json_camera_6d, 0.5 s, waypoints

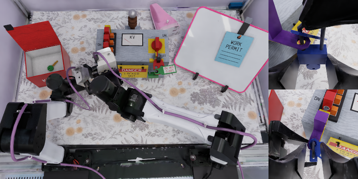R -106 -73 725, -33 -72 61, 94 -33 11, 27. L -109 -45 805, 94 -32 10, 33 90 -30, 42. Camera 893, 0 -31 -95
{"right": {"position": [-0.106, -0.073, 0.725], "rotation": [-0.125, -0.606, -0.785, 0.937, -0.333, 0.108], "gripper": 0.027}, "left": {"position": [-0.109, -0.045, 0.805], "rotation": [-0.006, -0.315, -0.949, 0.331, 0.895, -0.299], "gripper": 0.042}}

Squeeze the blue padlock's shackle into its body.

{"right": {"position": [-0.104, -0.073, 0.725], "rotation": [-0.125, -0.602, -0.789, 0.942, -0.321, 0.095], "gripper": 0.026}, "left": {"position": [-0.109, -0.045, 0.806], "rotation": [0.002, -0.313, -0.950, 0.325, 0.898, -0.295], "gripper": 0.030}}
